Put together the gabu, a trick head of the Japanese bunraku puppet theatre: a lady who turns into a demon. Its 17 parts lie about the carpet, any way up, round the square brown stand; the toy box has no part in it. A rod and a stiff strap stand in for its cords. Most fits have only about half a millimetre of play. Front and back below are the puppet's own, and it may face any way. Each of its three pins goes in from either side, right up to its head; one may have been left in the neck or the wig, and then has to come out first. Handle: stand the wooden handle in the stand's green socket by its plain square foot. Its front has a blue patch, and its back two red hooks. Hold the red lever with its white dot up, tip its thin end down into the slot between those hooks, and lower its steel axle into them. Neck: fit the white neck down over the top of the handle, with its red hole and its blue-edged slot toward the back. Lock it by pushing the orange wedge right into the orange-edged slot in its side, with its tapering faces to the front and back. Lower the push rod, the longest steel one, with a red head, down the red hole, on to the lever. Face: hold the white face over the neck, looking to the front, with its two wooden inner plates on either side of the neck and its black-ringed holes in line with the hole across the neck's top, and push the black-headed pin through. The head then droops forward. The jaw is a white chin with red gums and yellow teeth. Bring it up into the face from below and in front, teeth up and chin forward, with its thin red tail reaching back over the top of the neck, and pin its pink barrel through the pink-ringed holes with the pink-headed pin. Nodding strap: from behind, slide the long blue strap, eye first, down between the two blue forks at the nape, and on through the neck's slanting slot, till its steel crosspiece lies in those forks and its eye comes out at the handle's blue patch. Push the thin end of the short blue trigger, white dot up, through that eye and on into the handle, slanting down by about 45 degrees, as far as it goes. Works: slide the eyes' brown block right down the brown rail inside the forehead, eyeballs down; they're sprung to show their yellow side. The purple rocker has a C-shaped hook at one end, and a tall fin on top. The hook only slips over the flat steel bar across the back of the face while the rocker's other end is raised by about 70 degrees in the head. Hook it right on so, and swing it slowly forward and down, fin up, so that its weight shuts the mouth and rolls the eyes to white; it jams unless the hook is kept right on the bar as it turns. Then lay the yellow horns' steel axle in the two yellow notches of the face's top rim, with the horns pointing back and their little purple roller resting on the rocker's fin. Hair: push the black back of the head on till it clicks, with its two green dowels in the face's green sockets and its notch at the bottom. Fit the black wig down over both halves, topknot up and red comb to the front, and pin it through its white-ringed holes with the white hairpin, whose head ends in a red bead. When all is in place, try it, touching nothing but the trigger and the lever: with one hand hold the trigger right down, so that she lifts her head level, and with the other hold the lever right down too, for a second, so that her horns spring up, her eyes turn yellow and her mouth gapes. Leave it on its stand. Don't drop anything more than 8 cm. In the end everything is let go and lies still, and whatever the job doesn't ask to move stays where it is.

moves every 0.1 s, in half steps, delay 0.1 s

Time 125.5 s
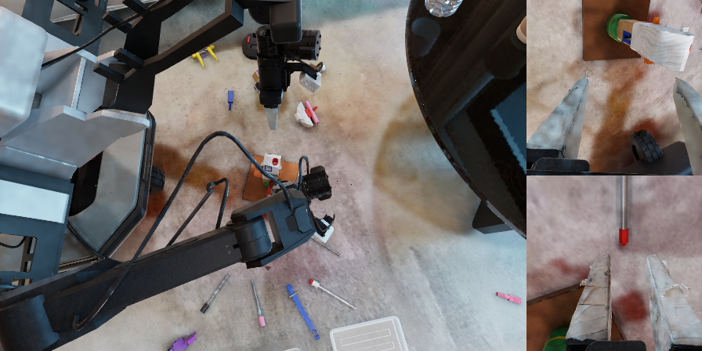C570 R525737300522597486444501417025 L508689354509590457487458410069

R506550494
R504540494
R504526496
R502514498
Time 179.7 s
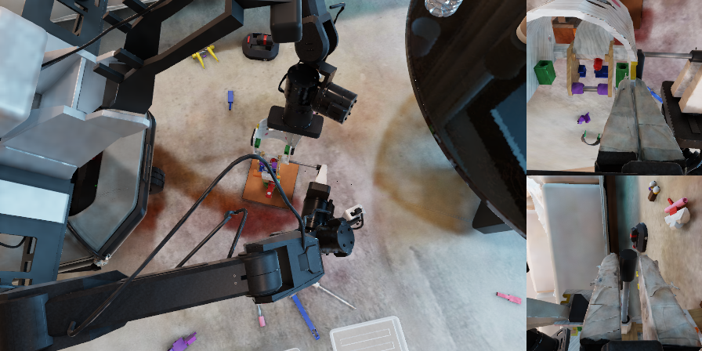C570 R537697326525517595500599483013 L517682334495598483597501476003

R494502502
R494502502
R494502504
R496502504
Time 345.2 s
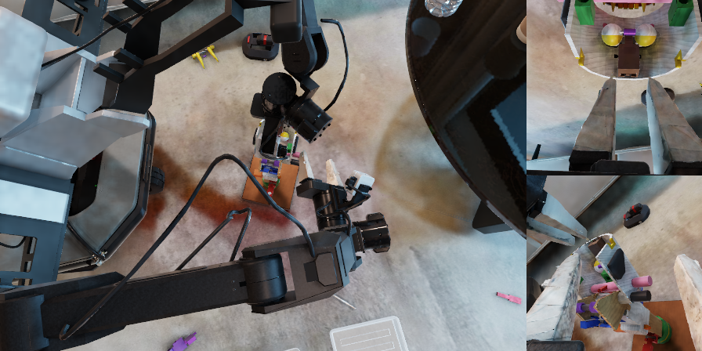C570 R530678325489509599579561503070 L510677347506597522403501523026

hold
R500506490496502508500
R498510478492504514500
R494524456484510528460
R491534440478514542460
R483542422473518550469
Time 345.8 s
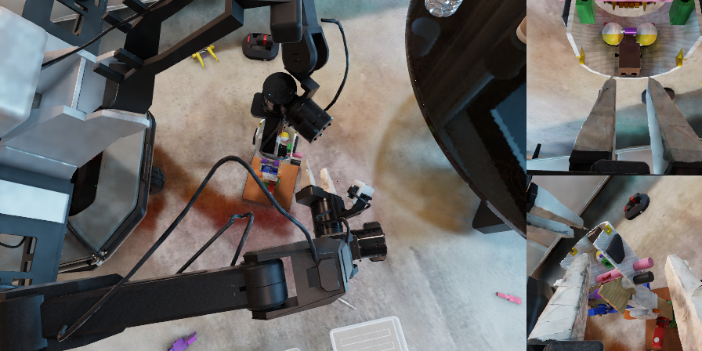C570 R529682318492516598565576493036 L510677347506597522403501523026

R477550414471522558488
R469550410473526560500
R465552410473528558500
R457550410475528558500
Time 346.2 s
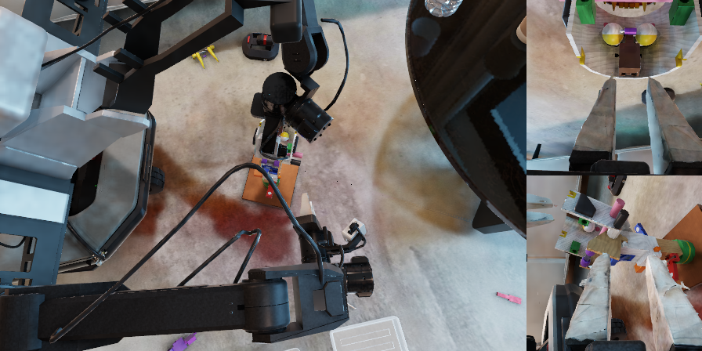C570 R524693301498534594523592468025 L510677347506597522403501523026

R455546410475530556500
R453544413475534556500
R451542413477536556500
R445540415479536556500
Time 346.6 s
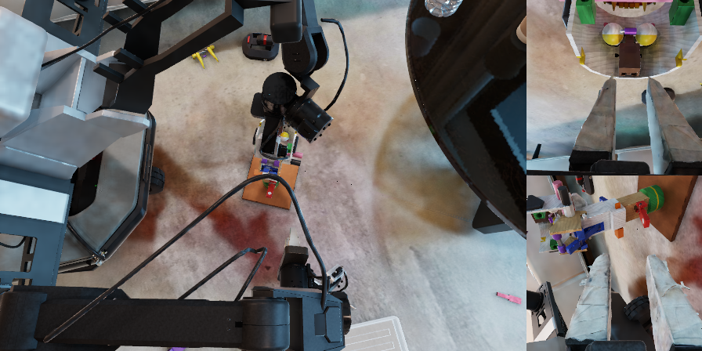C570 R515702284502549587475585453025 L510677347506597522403501523026

R441540415479538556500
R439536419481540554500
R437532419481542552500
R435530421481544552500
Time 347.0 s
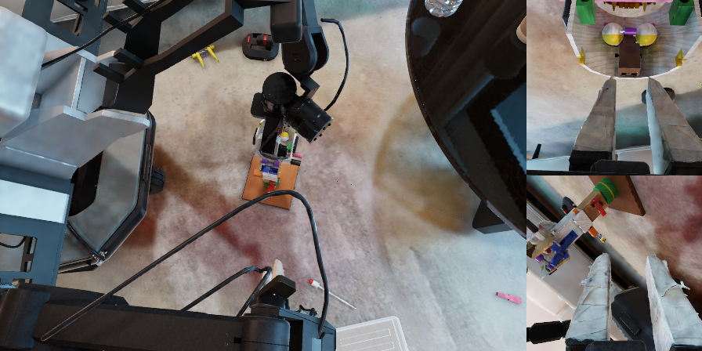C570 R504709267504562579432559457025 L510677347506597522403501523026

R433528423481546552500
R431524425481546550500
R431520427481548548500
R431518431481550546500
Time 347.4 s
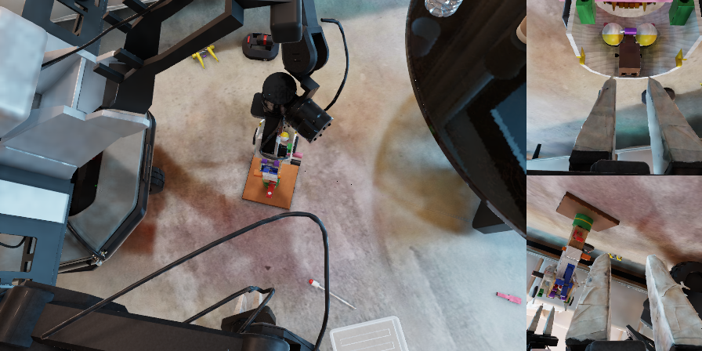C570 R492715252505573568405524481025 L510677347506597522403501523026

R429516433482550544500
R429514435482552544500
R429512435482554544500
R429510441482556540500
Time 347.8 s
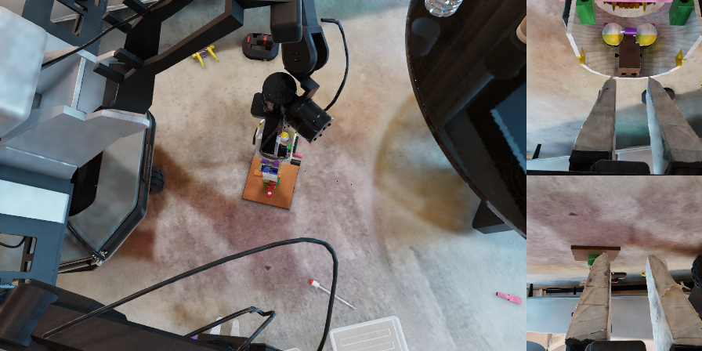C570 R479718238503582557402491518025 L510677347506597522403501523026

R429510441480556538500
R429510445482556538500
R431510447482558536500
R437516455482554532500
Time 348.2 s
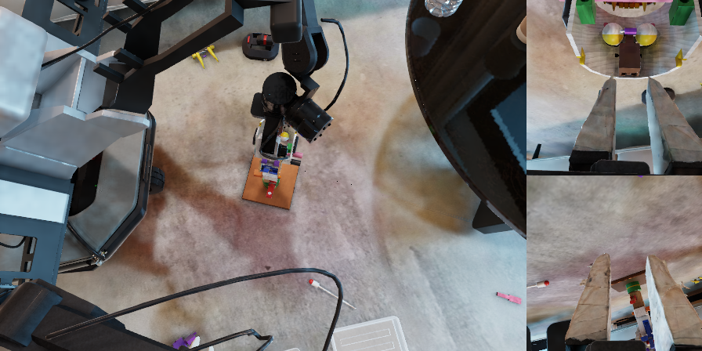C570 R466720226501590544424472559025 L510677347506597522403501523026

R440522463484550528500
R464536488492528516500
R484548510498508506500
R498540520
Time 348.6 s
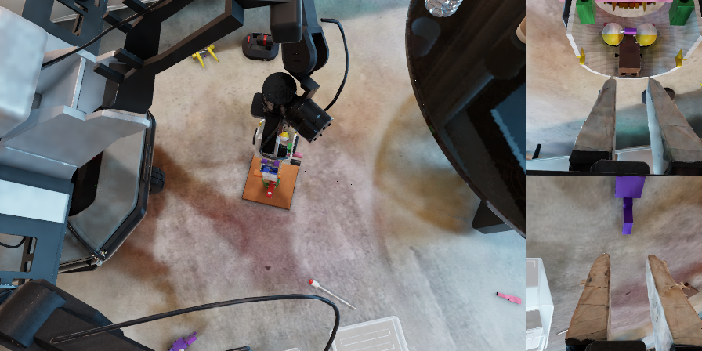C570 R457726222498593538445468577025 L510677347506597522403501523026

R504528518
R502516510
R504512508
R502508506
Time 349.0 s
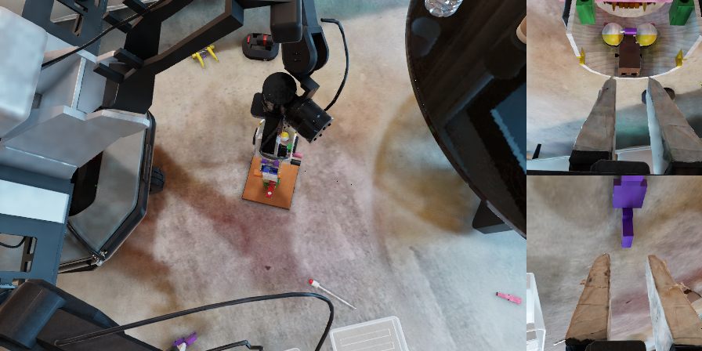C570 R457730224498592538444467576025 L510677347506597522403501523026

R502504504
R502502504
R502502504
R502502504
R502502504
hold
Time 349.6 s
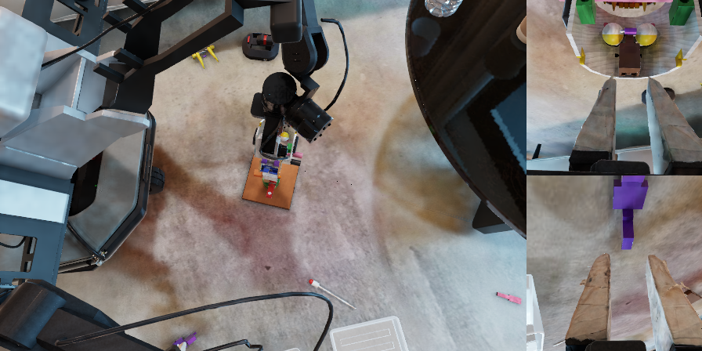C570 R458731224499592538444467576025 L510677347506597522403501523026

hold
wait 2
R502512506496500502500
R502526514494502504500
R500536522496500504500
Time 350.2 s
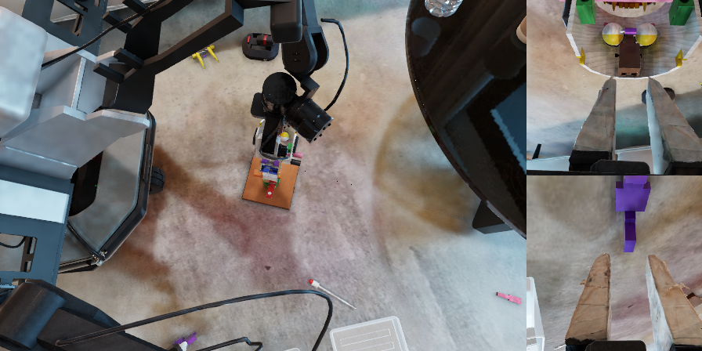C570 R458733225498593536445469578025 L510677347506597522403501523026

R498542522
R498534516
R498522510
R500512504
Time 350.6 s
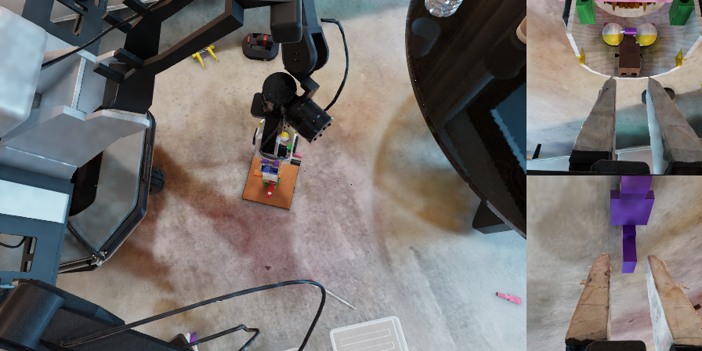C570 R458740229496594535445469578025 L510677347506597522403501523026

R502508502
R500504502500500500476
R500502502500500500476
R500500500500500500490
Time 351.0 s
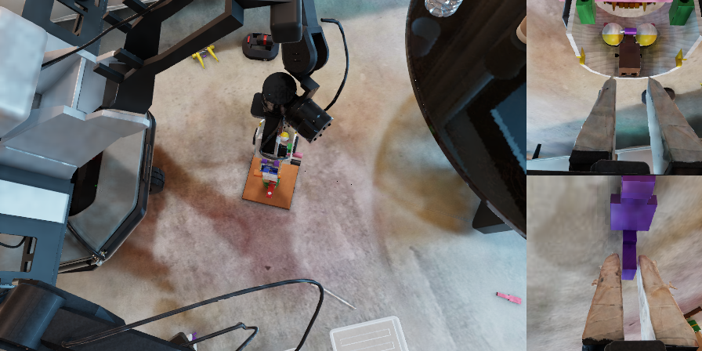C570 R458741229496594535445469578010 L510677347506597522403501523026

R500500500500500500492
R500500500500500500492
R500500500500500500492
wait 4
R500484500 L498500500494500502500
R502466500 L496502502488500504500
R514442524504494498492 L496500508474496506500
R530426544508490494492 L498500512462492506500
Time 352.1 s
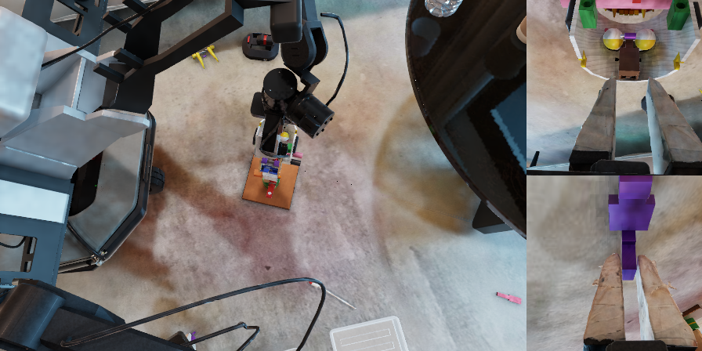C570 R458736230496593535445468577010 L509677346504599511402501522026

R547416575512484490492 L502496518450490501500
R555414597516480488492 L500494518442492497500
R557416611520478486492 L498490522440494493540
R557418613520478484492 L500486522440494489540
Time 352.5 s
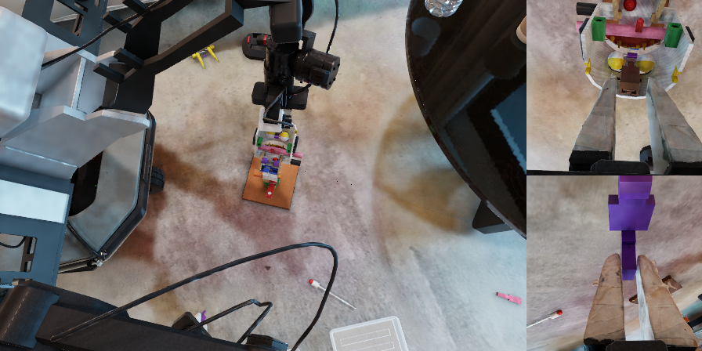C570 R469720247499590544433467567010 L510675345505595468402510515039

R551420617522478480492 L502482524442496483530
R549420617524478478492 L504478526444500479512
R549422615524480476492 L500474532446502477500
R553424617524480474492 L498470538448502475500
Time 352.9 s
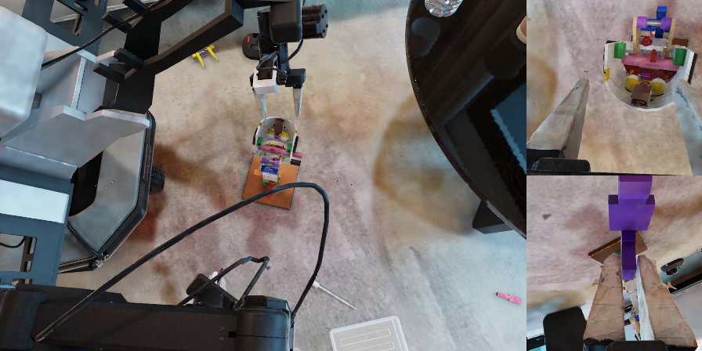C570 R479705270504582557420469551010 L511669347517569429405530506069

R555424619526482472492 L490476540458504478500
R557424619530484472492 L486484540466506482500
R557424617530486470492 L488490532476506486500
R559424617530488470492 L488498526484504492500
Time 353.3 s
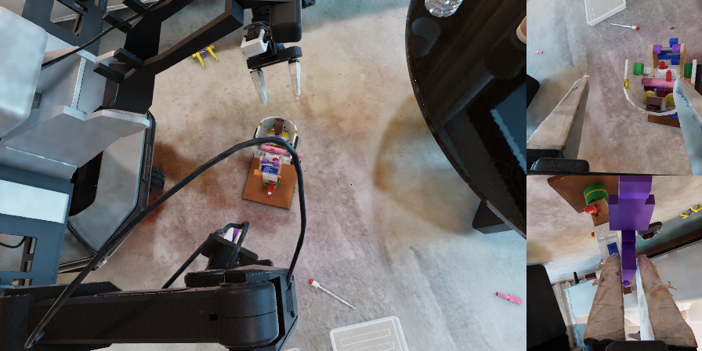C570 R489691293511569572410477536010 L510662353522543412410544500069

R555424619532490472492 L490500518490504496500
R555424619532490472492 L494502514494502498500
R553424619534492472492 L496500508
R551424621536494472492 L496502506
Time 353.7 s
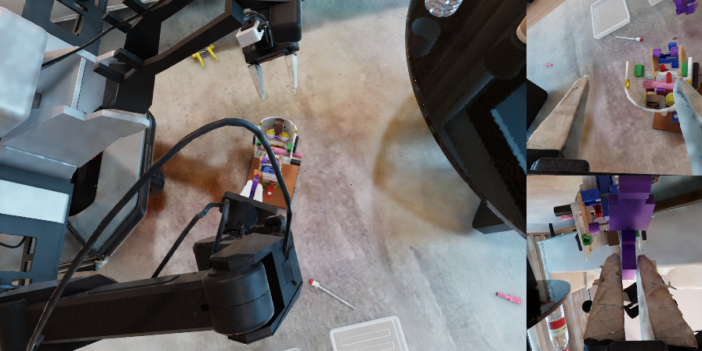C570 R499679314517552584405487527010 L509662355521537410412547499069

R543434614534496474492 L496502504
R531444608532494478492 L498502504
R513480568522494484492
R498510530514494490492
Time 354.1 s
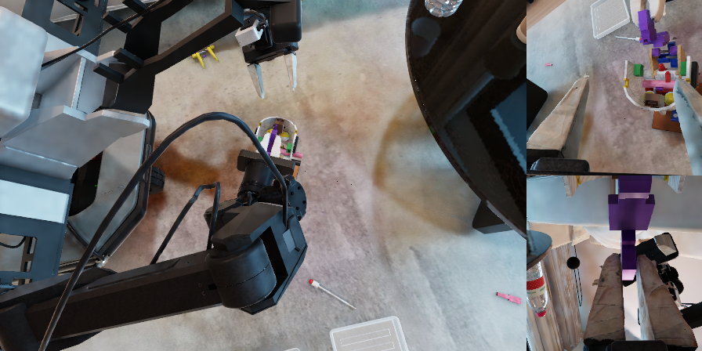C570 R508666336522527594403499523010 L509662356521537410412547499069

R498524502504498496492
R508522490502502496492
R510508488
R508506490
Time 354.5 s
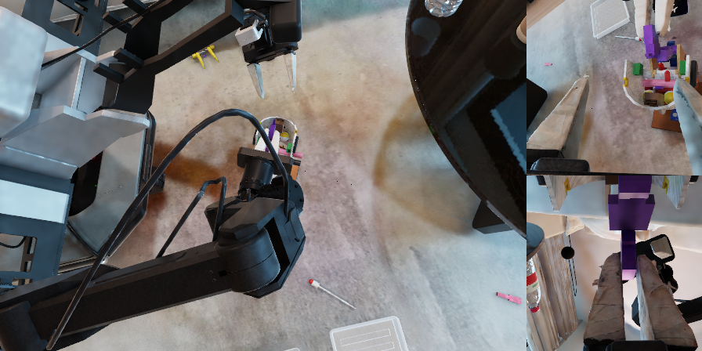C570 R507670336522525594403500522010 L509662356521537410411547499069

R502504494
R502502496
hold
hold
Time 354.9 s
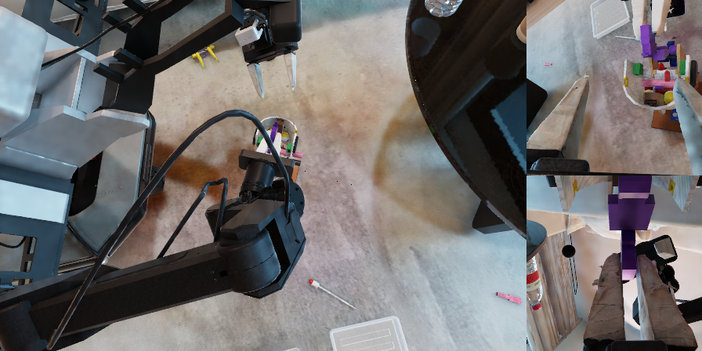C570 R507671336522525594403500522010 L508662356521537410411547499069

hold
R502498498
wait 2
R502504496
R502506492498498500492
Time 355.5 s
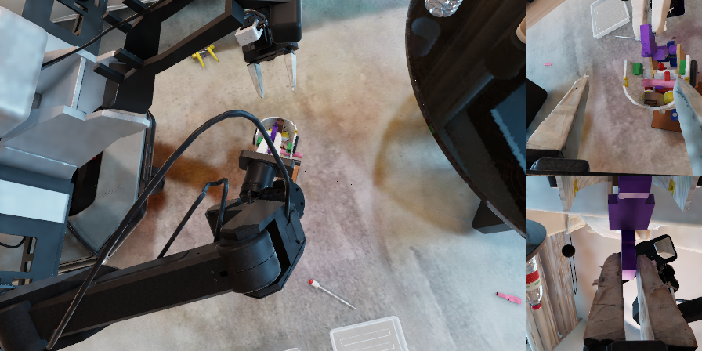C570 R507671335522524595402501522010 L508662356521537410411547499069

R500510492
R494514492498498502492
R494512494
R496510494500500502492
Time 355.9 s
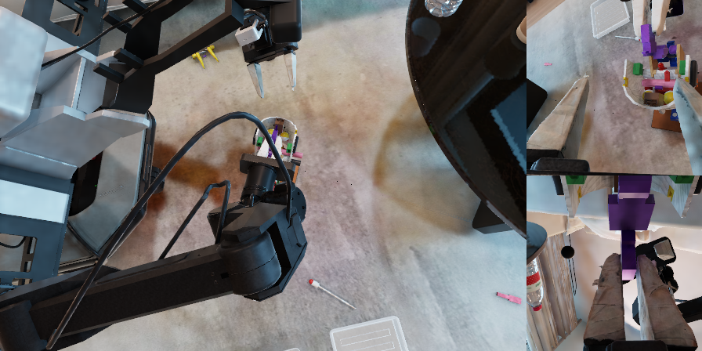C570 R507673334521525595402500521010 L508662356521537410411547499069

R496504498
hold
hold
hold
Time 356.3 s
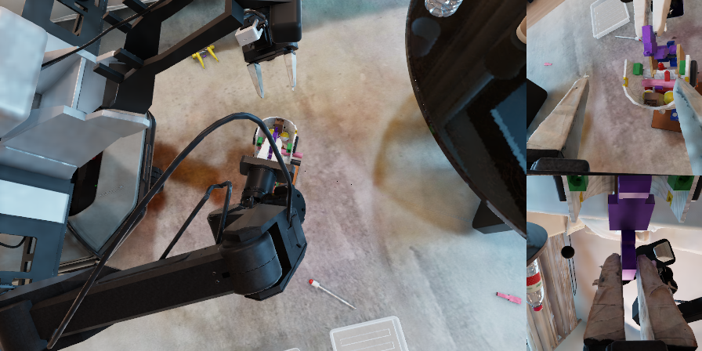C570 R508673334521525595402501522010 L508662356521537410411547499069

R498502498
R498506496
R498508494
R498508494
R498508494
R498508494
